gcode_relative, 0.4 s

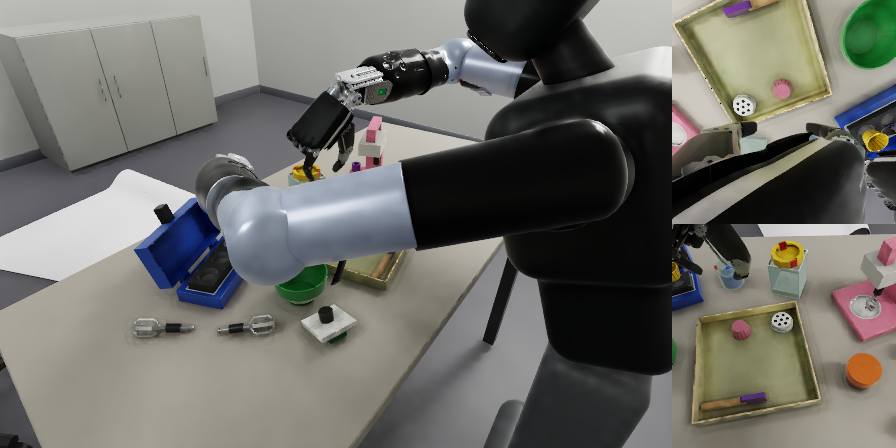R 379 69 161, -1 2 -100, 19 98 2, 49, tips 1 12 146, -9 77 134, -10 40 76, -28 43 76, -45 48 72. L 484 210 73, 19 12 -97, 60 -80 2, 33, tips -21 16 141, -11 65 127, 0 49 79, 16 48 69, 34 54 70. Camera -32 591 496, 49 -67 -56, -81 -59 0

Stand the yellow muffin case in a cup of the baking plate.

T1 G91 G1 X-0.1 Y1.0 Z-1.3 A0.2 B-0.2 C-0.2 S55.3
T2 G91 G1 X1.9 Y1.6 Z-8.1 A1.0 B-0.6 C-0.5 S0.0
